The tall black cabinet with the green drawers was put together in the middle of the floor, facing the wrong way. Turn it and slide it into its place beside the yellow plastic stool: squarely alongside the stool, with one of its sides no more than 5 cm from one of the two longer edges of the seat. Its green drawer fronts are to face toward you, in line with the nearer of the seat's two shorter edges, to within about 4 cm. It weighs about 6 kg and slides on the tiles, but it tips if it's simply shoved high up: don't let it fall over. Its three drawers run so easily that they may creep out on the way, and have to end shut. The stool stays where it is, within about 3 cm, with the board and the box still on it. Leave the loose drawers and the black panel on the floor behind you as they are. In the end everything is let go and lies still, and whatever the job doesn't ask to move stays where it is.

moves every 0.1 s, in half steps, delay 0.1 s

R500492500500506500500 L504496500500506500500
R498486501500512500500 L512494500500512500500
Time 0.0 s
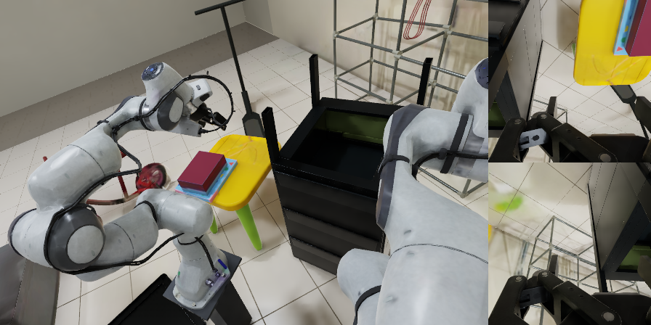C540 R598635386525586545413500548088e513595260 L440641473521589540413498549088e380594336

R495472503500526500500 L522486498500526500500
R494458506500536500500 L531478498499536498500
R487444510498548501500 L544468499498548497500
R482436513498558501500 L551460500496558498500
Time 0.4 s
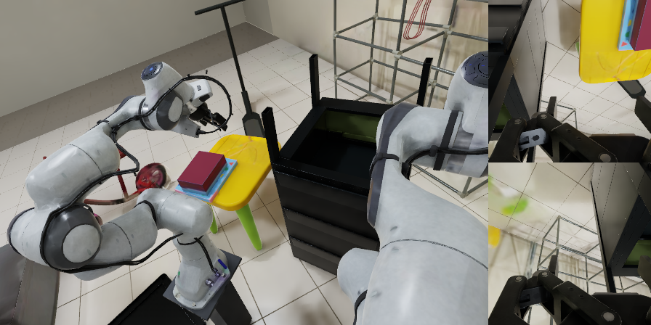C540 R597633387530586542418500558088e510595262 L442640473524589539419497558088e378594337

R475436520498564504500 L555454498493564497500
R469438530499566505500 L557452499493566497500
R464446538499566505500 L557450499495566499500
R463452543500564507500 L558452500495566499500
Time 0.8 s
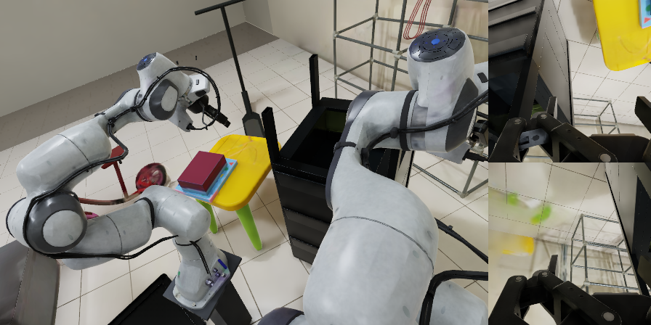C540 R594625388540585533437500577088e503594268 L449635472534589531437497578088e370592345

R458458546500564507500 L557452499495566499500
R457462549500564507500 L556452500495566499500
R453468551501566509500 L556450500495566499500
R450470553502566508500 L556450500495566499500
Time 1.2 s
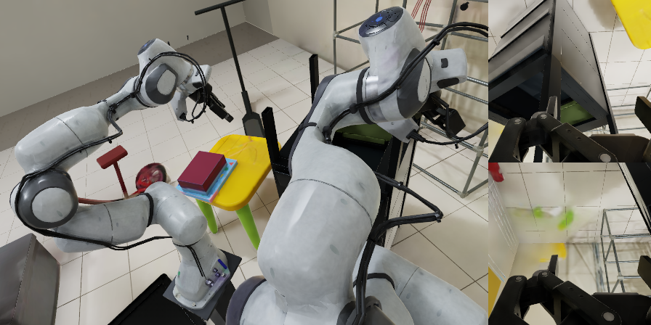C540 R588619393549586518465501594088e496591279 L456630471542589517466498594088e364588357

R448474554502566508500 L557450501496566500500
R447478552502564508500 L557452501497566499500
R446482553502564508500 L558454500497566499500
R446484553502564508500 L558456500497566499500
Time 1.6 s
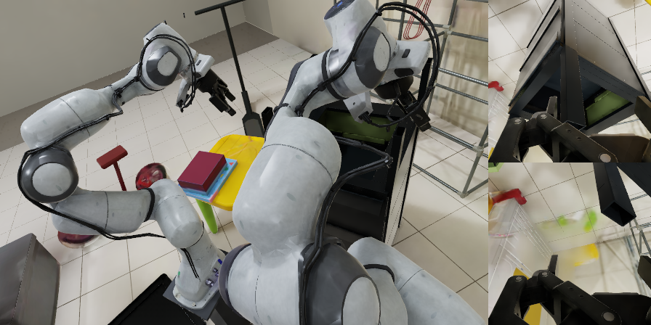C540 R579616399551586499501500600088e493587295 L465624470546589500502499600088e364584373

R444488554502566508500 L560458499496566500500
R442490555502566508500 L561460501496566500500
R449494551502560508500 L558466503496558500500
R454494548502552508500 L551472504497552499500
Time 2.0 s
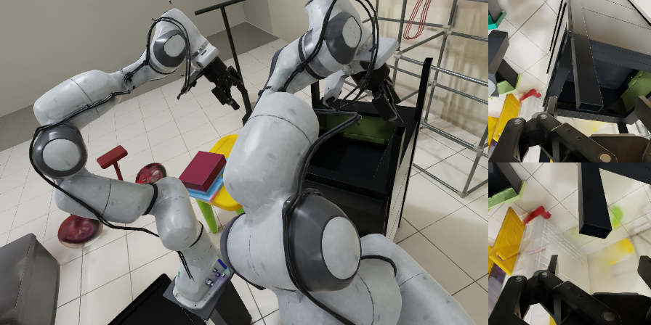C540 R571616405548586483534500594088e493585309 L473619469543589485534499594088e367579386

R464496538502540508500 L541478503497542499500
R469496530504532507500 L532480502497534499500
R477494520504522507500 L519482500497522499500
R482494513504514507500 L509484499497512499500
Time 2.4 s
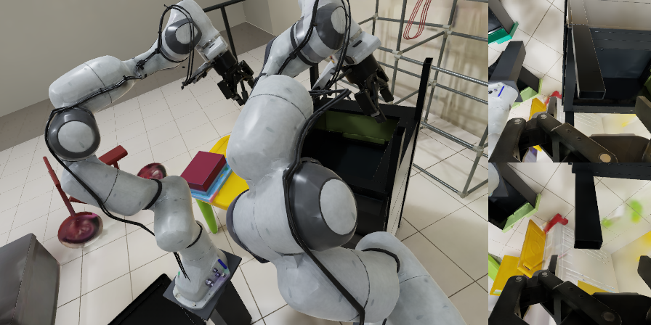C540 R567617410543587474551500586088e495583319 L479618469539589476553500585088e374576395

R486494508503508505500 L503486498496506498500
R488496507503506505500 L502486496496504498500
R488498507503504505500 L501486497496504498500
R490498506503504505500 L502488496496504498500
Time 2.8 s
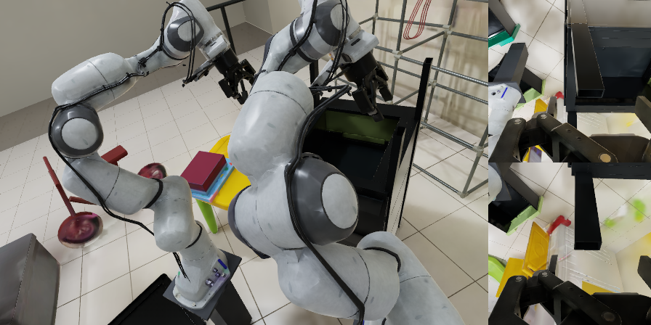C540 R567616411542587473554500584088e495583320 L479618470538589476554500584088e375575396

R490498506503504505500 L502488496496504498500
R490498506503504505500 L502488496496504498500
R490498506503504505500 L502488496496504498500
R490498506503504505500 L502488496498506497500
R491498505503504505500 L502490499
R494498506 L503494501
R498498504 L503496498
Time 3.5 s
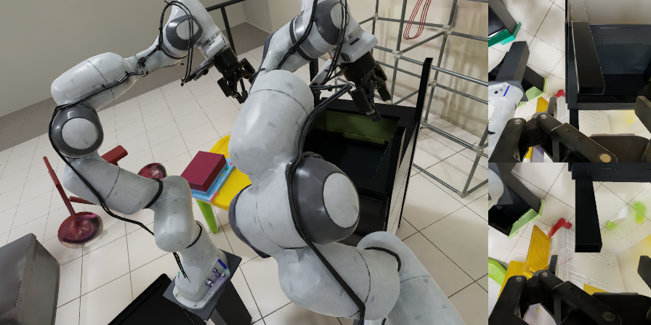C540 R565616411540588474555500584088e496582321 L479617469539589474556500583088e375575396

L503498498
hold
hold
hold
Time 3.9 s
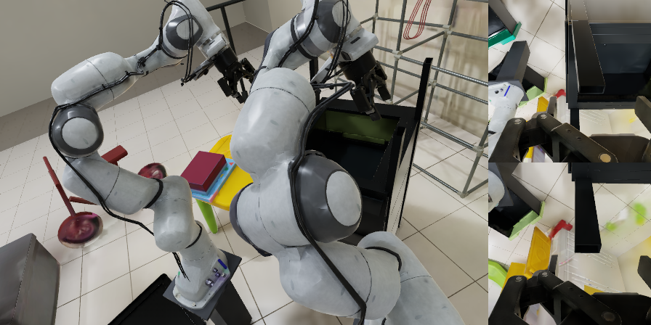C540 R565616411539588474555500583088e496582321 L479616469539588474556500583088e376575396

hold
R510526489 L515522498
R518550480 L527548495
R530572473 L538570489
R535582470 L543582486
R534578468 L539580484
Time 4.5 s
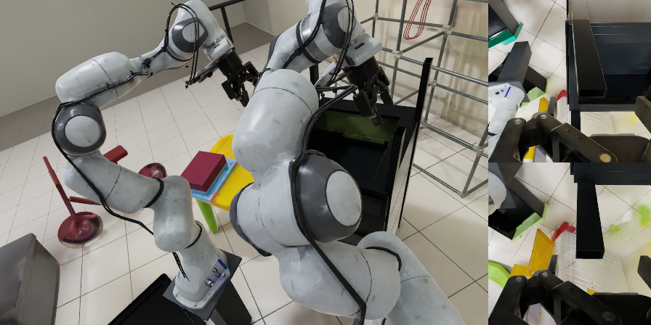C540 R567621410537589472556502583088e496582321 L482621468537589473557501582088e377574397

R527566468503498493500 L532568483
R520542472503498493500 L521546488
R517532474504498491500 L517536490
R515524475504498491500 L515530491
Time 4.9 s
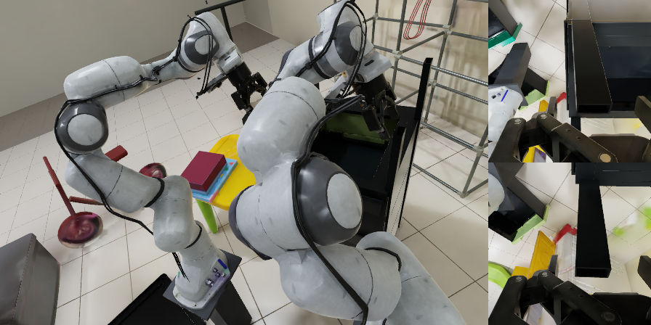C540 R571630408535589471557504582088e496582320 L486630467536589472557502582088e379574398

R515524477506496490500 L515530491
R515522477507496491500 L515530491
R513520478505496492500 L514528489
R515518477505496492500 L515526491
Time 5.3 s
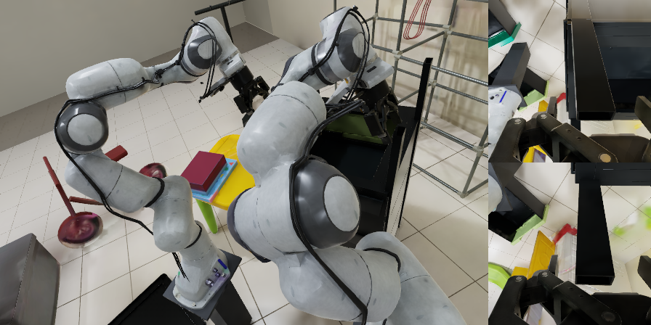C540 R572634407536589471557504582088e495582319 L488633466537589472557502582088e379574398

R515518477505496492500 L515526491
R513518478505496492500 L514524492
R511512479505496492460 L512520493502498496460
R508508482504496491460 L509516495502498496460
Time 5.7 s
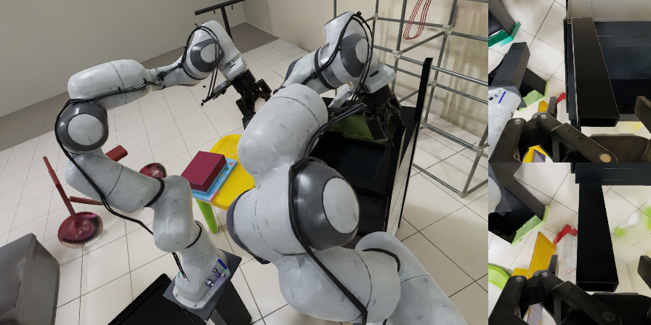C540 R573637406535589471557504582088e495583318 L489636465537589472557502582087e379574398

R507502484504496491460 L507512496502498496460
R507500484504496491460 L508510498502498496460
R507500484505496492460 L508508498502498496460
R507502484505496492460 L509508504504498495460
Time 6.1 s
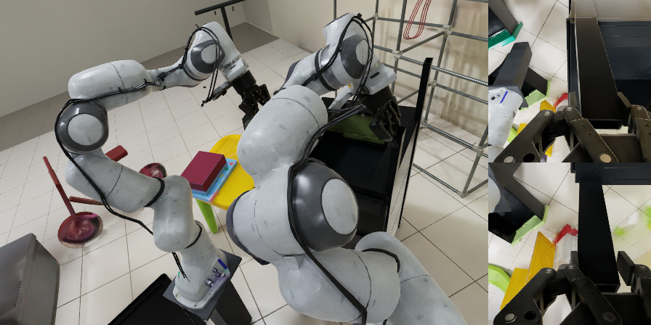C540 R573637406536589471557503582048e495583318 L489637464536589471557503582047e379574398

R504502479503496493460 L511508507506496494460
R504502479503496493460 L511508507506496494460
R504502479503496493460 L511508507506496494460
R505502481503496493490 L511508507506496494490
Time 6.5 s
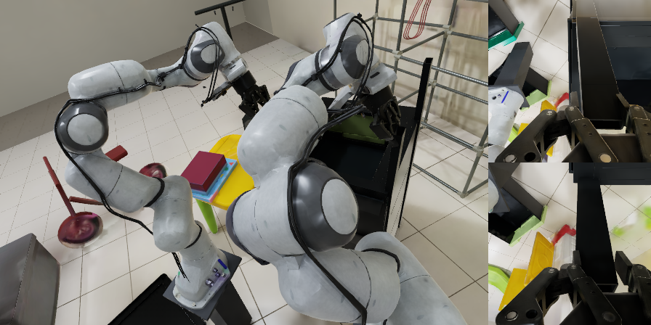C540 R574637406536589472557502582043e495583318 L489637463536589471558504582043e379574398

R504502479503496493490 L511508507506496494490
R504502479500496493490 L511508507506496494490
R504502479500496493490 L511508507506496494490
R504502479500496493490 L511508507506496494490
R504502479500496493490 L511508507506496494490
R504502479500496493490 L511508507506496494490
R504502479500496493490 L511508507506496494490
R504502479499496494490 L511508507506496494490
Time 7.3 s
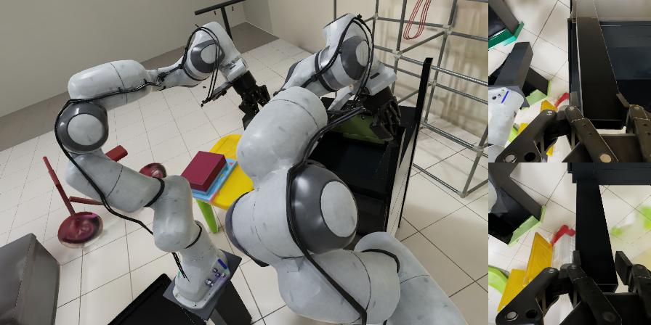C540 R574637407537589473557501582043e494583317 L489637463536589471558504582043e379574398

R504502479499498494490 L511508507506496494490
R504502479 L511508507506496494490
R504502479 L511508507506496494490
R504502479 L511508507506496494490
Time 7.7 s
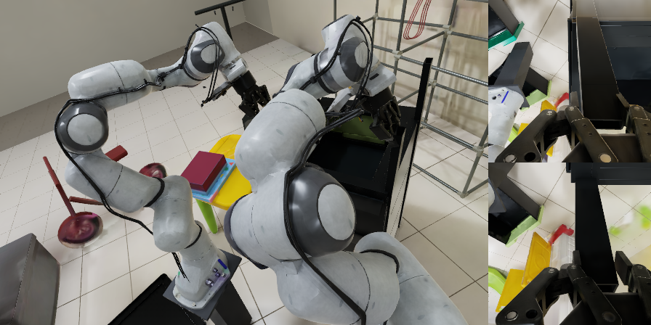C540 R574637407538589474557500583043e494584317 L489637463536589471558504582043e379574397

R504502479 L511508507506496494490
R509500495499496498490 L505504492502496496490
R515496510502494499490 L497496479499496498490
R528494516502490499490 L497494464501492497490
R541490522503484498490 L495490449501488497490
R556486532503478498490 L498490429501482497490
R571484541505472497490 L499492412501478495490
R578480549504468495490 L502488401500474496490
R581480554506466494490 L503488396500474496490
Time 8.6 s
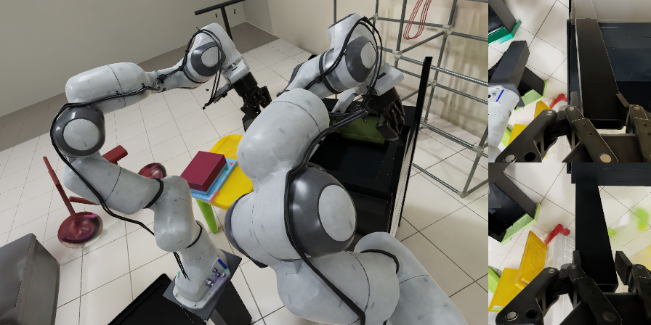C540 R578637407538589476552501585043e494583317 L490637460537589474553503585043e377574394

R578478561506464494490 L502484394500472496490
R576478564506464494490 L504488393500472496490
R572476571506464494490 L504490393500472496490
R568476576505464497490 L507490394499474494490
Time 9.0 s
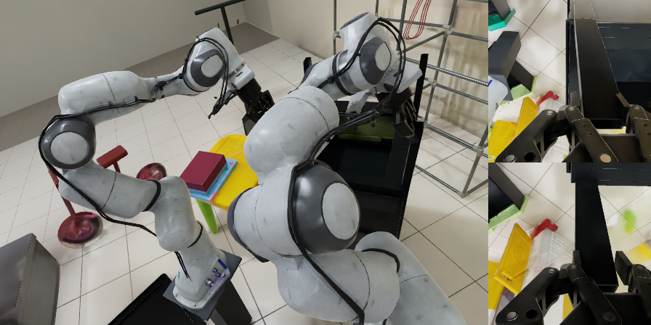C540 R587637408541589481542500591043e496582318 L494637452540589480542502591043e373576389

R566472580505464497490 L509488394497474495490
R563468583505464497490 L511488393497474495490
R559470588508462498490 L514488394498474497490
R557470592508462498490 L517490395500474496490
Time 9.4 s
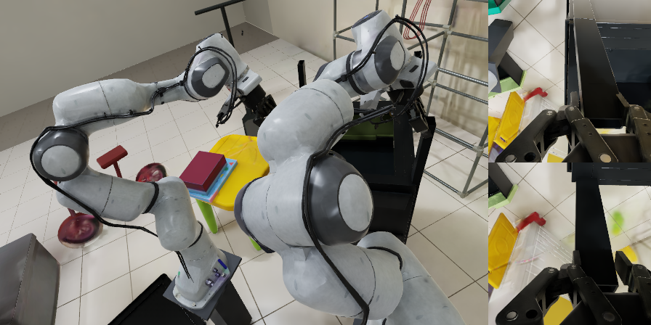C540 R595638412544589485530501595043e500580320 L498637444542590485530501595043e371577384

R554468596508462498490 L519496395499474494490
R551466598508462498490 L522498396499474494490
R546468601508462498490 L526494399499474494490
R543464604508462498490 L529500399499476494490
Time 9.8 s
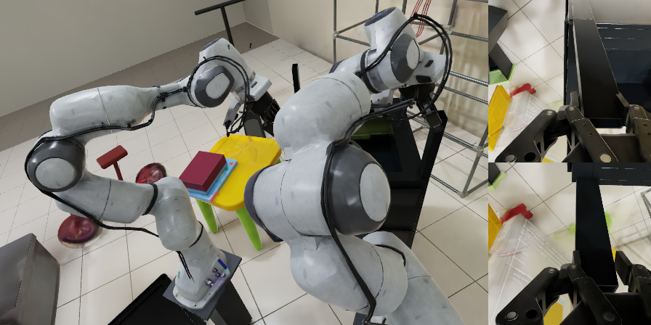C540 R603638416545589491518501598043e505577321 L503637436543590492518501598043e370578380

R541468608509462499490 L531502400499476494490
R538470610509462499490 L534502401499476494490
R533470615509462499490 L538498403499476494490
R528470618509462499490 L541500404497476495490
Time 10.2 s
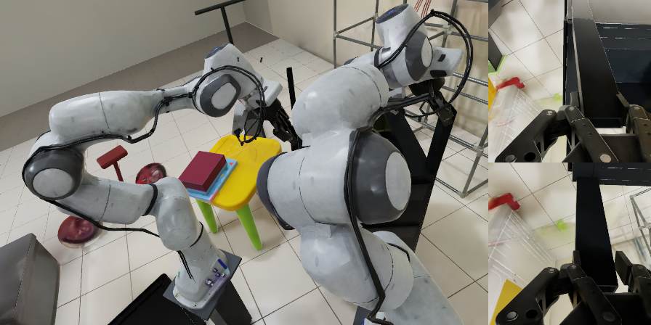C540 R610638421546589496506501600043e512574323 L509637429544590498505500600043e372578376

R527474619509462499490 L543504407497476495490
R523470621512462500490 L548508409498476497490
R521466622512462500490 L552504411498476497490
R520464623512462500490 L556502413498476497490
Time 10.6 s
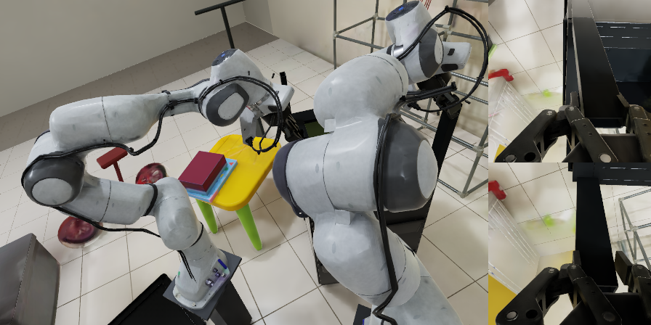C540 R616638428546589502493502600043e519572325 L514637423545589504492500600043e374577373

R516464625512462500490 L560498418498476497490
R513470627512462500490 L564502420498476497490
R511472628512462500490 L570498421498476497490e544486483
R512468630512460500490 L577498415498472497490
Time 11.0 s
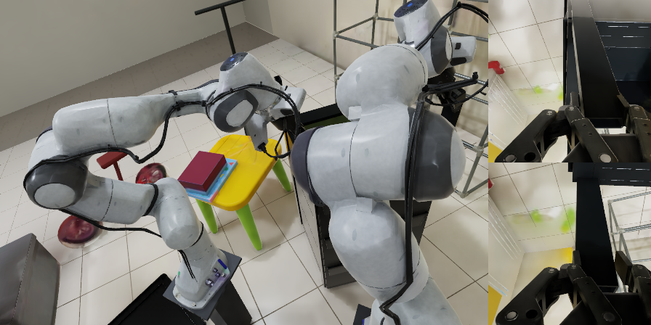C540 R620638434546589506483502599043e526570327 L519637419544589507484500599043e377576371

R508472630510460501490 L580502415498474497490
R502472629511462503490 L580500420500474496490e556484485
R502474629511460503490 L588502413500470496490
R498478629511460503490 L589502415500472496490
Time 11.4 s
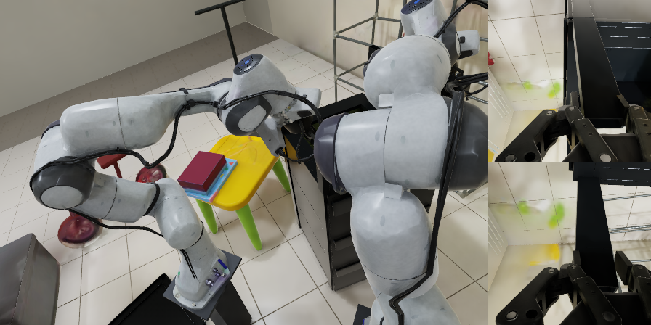C540 R625638443545588512469502595043e537569329 L527637414543589513470500595043e385574369

R491474629512462505490 L588506425500474496490
R489474630512462505490 L592504427500472496490e574484496
R487474631512460505490 L601504419500466496490e585484494
R484470633512460505490 L603500418500470496490
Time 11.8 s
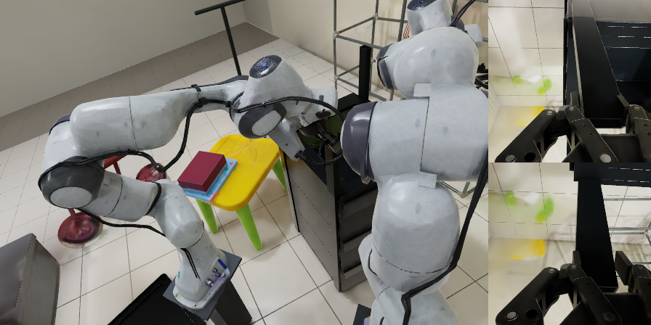C540 R628638451544588517458503591043e547569331 L535637411541589519459500591044e392572367

R477474630511462507490 L597504428497474495490
R471470636509460504490e608530533 L591504446497478495490
R470466637510462506490e609532535 L577500466499484494490
R468466633511466507490 L572498473499486494490
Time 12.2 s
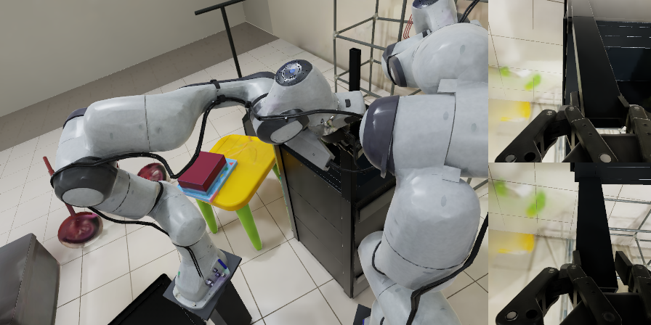C540 R630638457542588521449504586043e555570332 L544637405538589524446500584043e401571366

R465470616511470507490 L565494468499490494490
R462466604510472506490e565528531 L557492464500492496490
R459466603510474506490 L552494469500494493490
R459472596510476506490 L550494466500494493490
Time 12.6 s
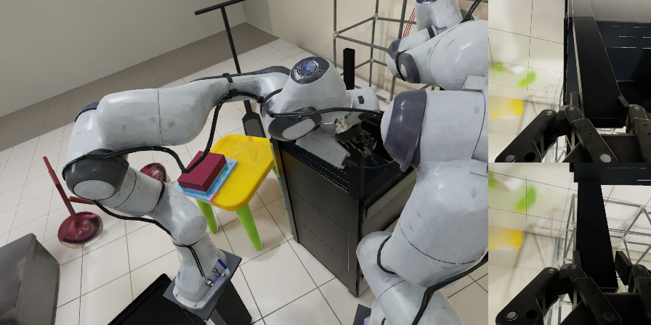C540 R631638463540588524444503583043e562572334 L548637405536590526441501581044e406570368

R460476589510478506490 L547496462500496493490
R458472586509478504490 L548492460500496493490
R458470578509480504490 L544490460500498493490
R457472577509482504490 L544486460500498493490
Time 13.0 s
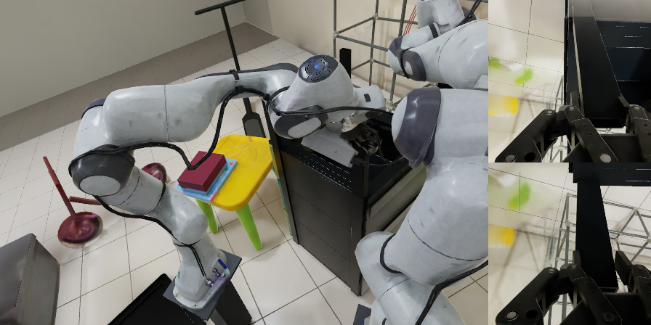C540 R631638467538589527439502579043e567574336 L551637406535590527438501578043e410569370

R459472576509482504490 L544488457500498493490
R459472571509484504490 L543488458500498493490
R459472568509484504490 L540488458500500493490
R461476563509486504490 L537492457500502493490
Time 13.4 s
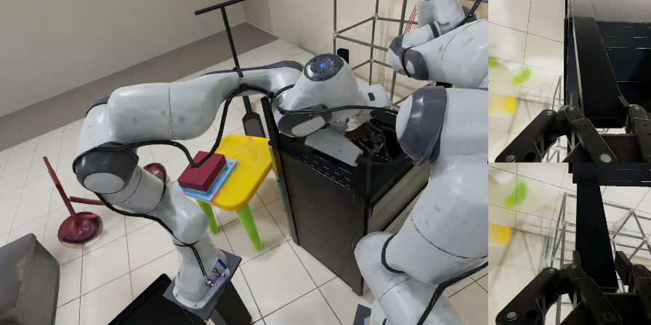C540 R631638469536589528437502578043e569575337 L553637406534590528436501577043e411569370

R460478561509488504490 L536488458500502493490
R500500500500500500490 L500500500500500500490
hold
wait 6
R500500500500500500540 L500500500500500500540
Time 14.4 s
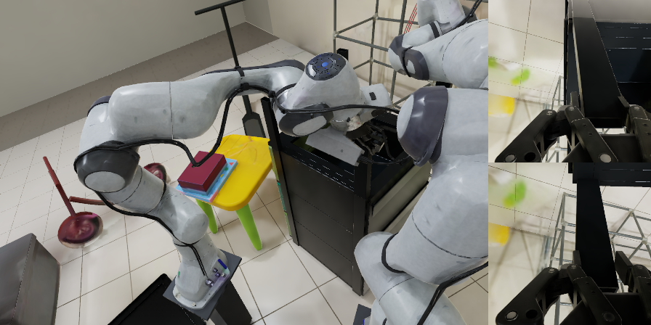C540 R631638470536589528437502577043e569575337 L553637406534590528436501577043e412569371

R500500500500500500540 L500500500500500500540
R500500500500500500540 L500500500500500500540
R500500500500500500539 L500500500500500500537
R504500500500500500526 L498502501500500500525
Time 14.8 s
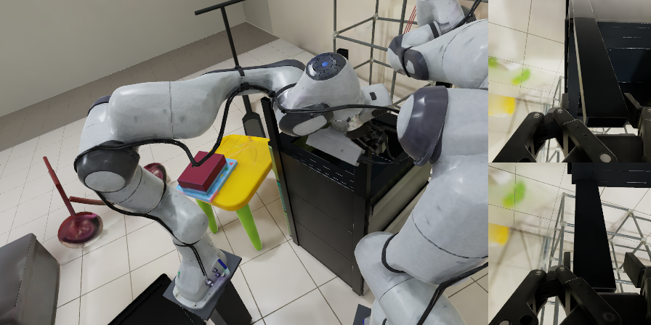C540 R631638470536589528436502577069e569575337 L553637406534590527436501577069e412569371

R506500499500502500514 L497502502500500500512
R506500499
hold
hold
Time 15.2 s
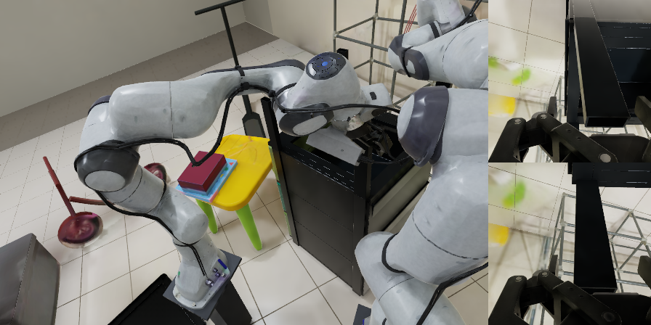C540 R631638470536589528436501577088e569575337 L553637406534590527436501577088e412569371

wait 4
R496482498 L491482496
R489466493 L482462490
R474434480 L466424485
R461406470 L449388481503502501500
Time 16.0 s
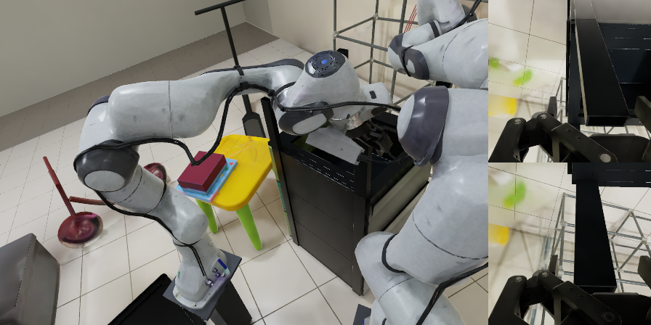C540 R631638470536589528437501577088e569575337 L553636405534590526436502577088e412569371

R442388453499508498500 L428370508506522499500
R430382441498518497500 L413370533505540497500
R417400431497532495500 L401400573505554497500
R410420428497544495500 L397432601502558496500
